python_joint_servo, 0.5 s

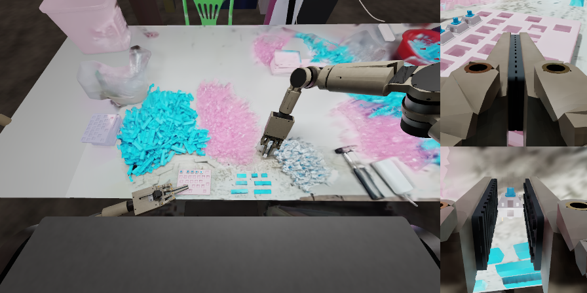R joints -5 90 144 35 -49 72 42, 417 -196 35, -39 12 -91, -29 -96 0, 14. L joints 86 56 -30 -93 15 -19 -23, 269 148 24, 36 -91 -20, -93 -37 0, 0. Base. Head 0 66. Camera 172 2 640, 41 0 -91, 0 -100 -1
right.servo_j([-0.093, 1.568, 2.505, 0.619, -0.859, 1.261, 0.739])
right.gripper.move(0.014)
left.servo_j([1.503, 0.985, -0.517, -1.627, 0.262, -0.339, -0.394])
left.gripper.move(0.000)
base.move(0.000, 0.000, 0.000)
head.move(0.000, 1.150)

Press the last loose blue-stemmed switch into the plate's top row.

right.servo_j([-0.020, 1.550, 2.517, 0.671, -0.848, 1.298, 0.769])
right.gripper.move(0.009)
head.move(0.000, 1.151)
